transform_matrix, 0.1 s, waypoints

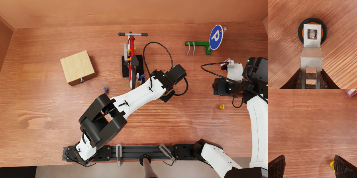R 273 -342 165, 40 -7 -91, -7 -100 4, 60. L 279 -103 69, 16 -16 -97, -71 -70 0, 22. Camera 60 23 786, 32 2 -95, -1 -100 -2
right matrix: 0.914 -0.072 0.398 0.273 -0.048 -0.996 -0.070 -0.342 0.402 0.044 -0.915 0.165; gripper: 0.060
left matrix: 0.685 -0.709 0.164 0.279 -0.691 -0.705 -0.160 -0.103 0.229 -0.003 -0.973 0.069; gripper: 0.022

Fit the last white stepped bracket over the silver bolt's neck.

right matrix: 0.915 -0.079 0.397 0.273 -0.054 -0.996 -0.074 -0.342 0.401 0.046 -0.915 0.165
left matrix: 0.686 -0.709 0.164 0.281 -0.690 -0.706 -0.161 -0.104 0.230 -0.003 -0.973 0.060; gripper: 0.016
